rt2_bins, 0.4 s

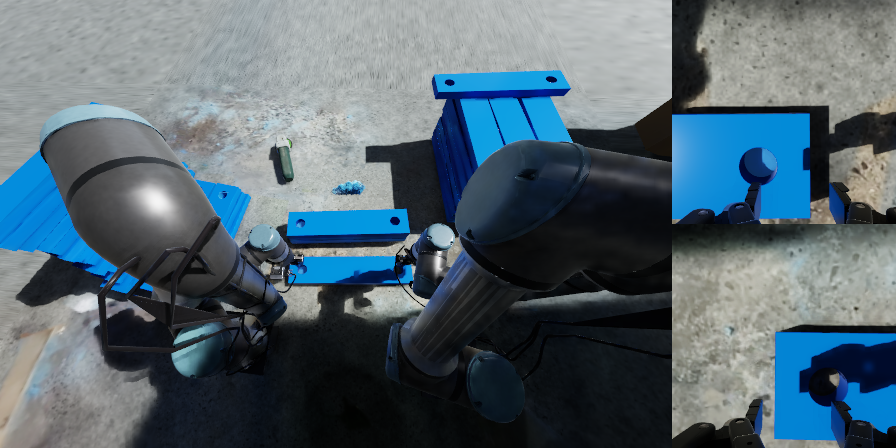R 317 -234 90, 0 0 -100, -10 100 0, 56. L 274 235 96, 0 -1 -100, -9 100 -1, 56. Camera 84 -10 968, 40 9 -91, 10 -99 -5

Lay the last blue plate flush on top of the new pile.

0 125 128 116 128 128 128 91 125 128 114 128 128 128 91
